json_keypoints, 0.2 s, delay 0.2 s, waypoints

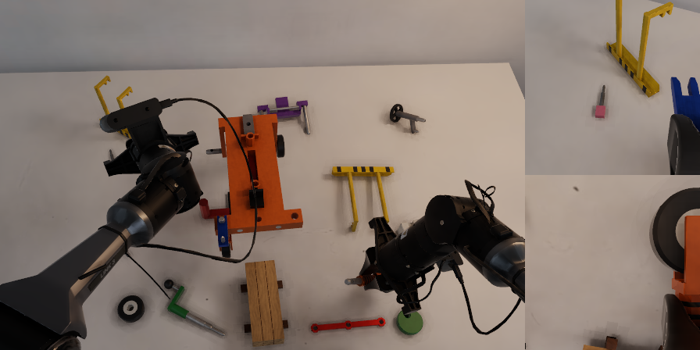R 277 -155 84, 2 30 -95, -97 -22 -9, 15. L 491 207 177, 73 36 -58, 42 -91 -4, 14. Camera 15 26 813, 54 -2 -84, -3 -100 0
{"right": {"points": [274.1, -191.1, 198.9, 294.0, -151.1, 86.2, 259.7, -159.0, 82.8]}, "left": {"points": [403.8, 163.8, 246.2, 498.4, 191.9, 175.9, 484.3, 222.5, 177.2]}}

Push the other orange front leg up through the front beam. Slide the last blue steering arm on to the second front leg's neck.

{"right": {"points": [274.8, -196.2, 200.3, 286.9, -137.5, 95.9, 267.2, -140.6, 93.8]}, "left": {"points": [362.7, 122.4, 267.1, 456.2, 153.8, 198.0, 448.8, 172.3, 199.2]}}
